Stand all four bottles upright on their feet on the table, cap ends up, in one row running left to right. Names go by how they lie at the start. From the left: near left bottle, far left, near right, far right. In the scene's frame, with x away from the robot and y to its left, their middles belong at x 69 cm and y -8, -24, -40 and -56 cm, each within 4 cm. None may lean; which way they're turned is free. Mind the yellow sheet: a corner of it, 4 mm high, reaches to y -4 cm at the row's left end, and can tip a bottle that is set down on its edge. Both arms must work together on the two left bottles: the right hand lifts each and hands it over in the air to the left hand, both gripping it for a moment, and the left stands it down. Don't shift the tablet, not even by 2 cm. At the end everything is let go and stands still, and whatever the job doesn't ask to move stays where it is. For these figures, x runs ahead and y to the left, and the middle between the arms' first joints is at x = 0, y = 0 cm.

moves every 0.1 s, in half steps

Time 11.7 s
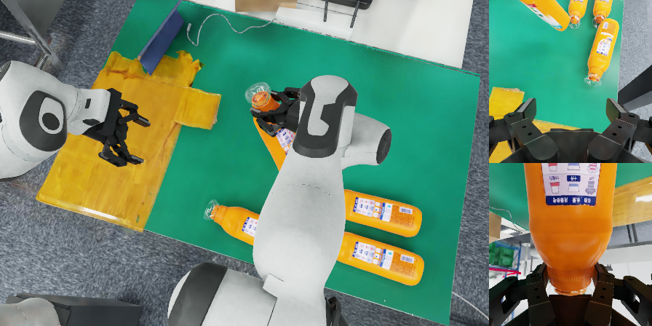C571 R510730368434552555435498424050e506633244 L444733342561579495492499400085e370625249

R508460516527524520490 L593542563501486474500
R511460517528524517490 L595542562501486476500
R511464517528526517490 L595544562501484476500
R514468518529526514490 L597544561503482475500
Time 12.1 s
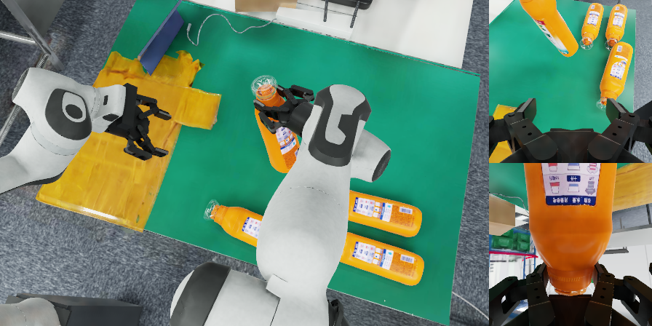C571 R512727371437540567426497433050e506633244 L457736348572570499500499400085e377627258

R514470520528526513490 L597544561503482475500
R516474519528528511490 L597546561503482475500
R517476521528528511490 L595546562504480477500
R518480523528528511490 L595546562506480476500
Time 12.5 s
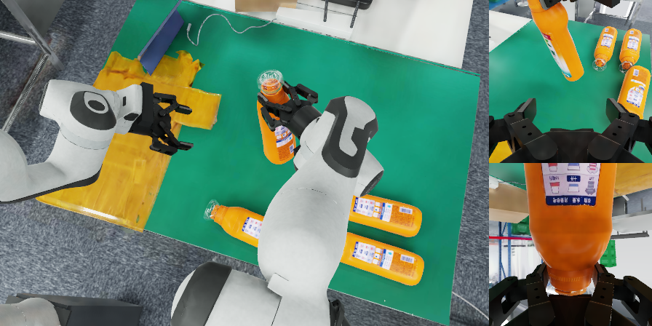C571 R515725374445528578418498443050e506634244 L470740354581558507509499400085e384631267

R518484523529528508490 L595546562506478476500
R518486525529528508490 L597546561506476476500
R518484523529528508490 L593546563507476478500
R513482516524522506490 L568540549506482487500
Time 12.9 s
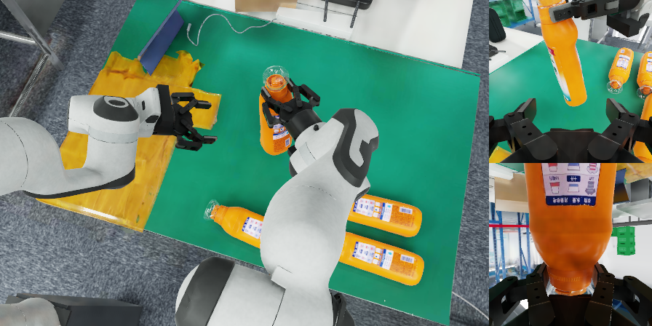C571 R518726378454518587411498454050e507635246 L483744361587546517520499402085e390637274

R512480515525520503490 L560538545506484489500
R514478514525518503490 L553534544506484489500
R514478514524518501490 L553530542506484489500
R513480512522518502490 L551530536505486492500
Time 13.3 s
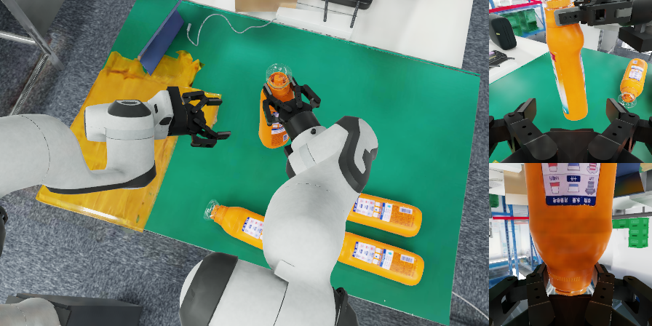C571 R520727380461512591408498461050e508636247 L490746365589540524526499404085e394641279

R513480510522516500490 L545528532504488494500
R509478507520514501490 L536526527504490494500
R508478505519512499490 L531524524503492497500
R508476505517510500490 L526522522503492497500
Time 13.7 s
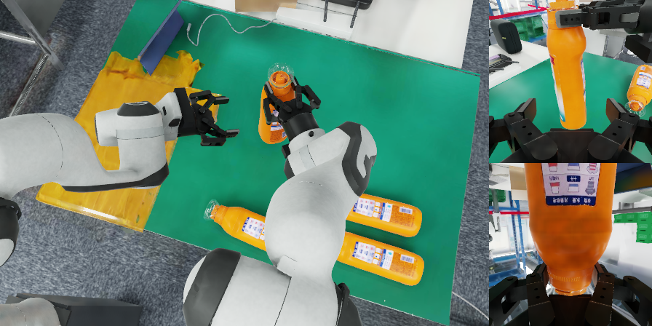C571 R520727381465507593406498465050e509637249 L494748367589536528530499405085e397644281

R508476505516510498490 L526520522503492497500
R508476505516512498490 L527520520503492497500
R508476505516512498490 L527520520503494497500
R506476504514510499490 L523520515503494497500
